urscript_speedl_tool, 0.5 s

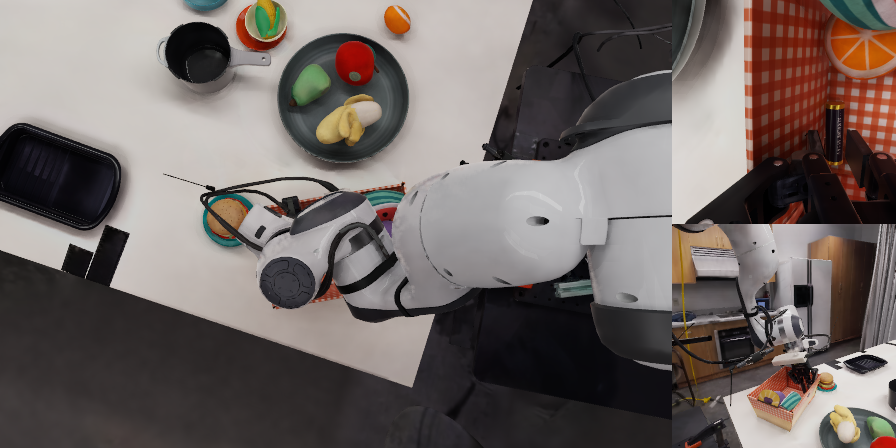R -67 992 70, -2 96 28, 19 28 -94, 23. Camera 1041, 0 100 7, 100 0 0

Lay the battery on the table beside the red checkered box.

speedl(in_tool([-0.001, 0.014, 0.032, -0.01, -0.01, 0.00]), a=5)
rq_move(190)
